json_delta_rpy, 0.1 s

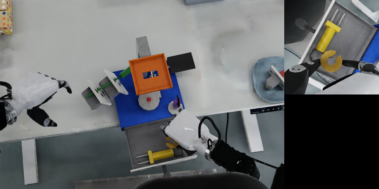R 287 -56 88, -7 30 -95, 76 63 15, 35, tips -15 117 192, -16 178 201, -26 128 150, -48 134 144, -69 139 137. L 367 222 193, -26 -58 -77, 91 -40 0, 82, tips 57 105 193, 57 206 200, 60 135 146, 80 139 136, 101 145 128. Camera 95 35 1181, 29 -1 -96, -5 -100 0

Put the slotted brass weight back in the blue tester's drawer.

{"right": {"position": {"x": 2.8, "y": 4.7, "z": -0.1}, "rotation": {"roll": -1.0, "pitch": -1.1, "yaw": 1.5}, "grip": 0.17}, "left": {"grip": 0.88}}
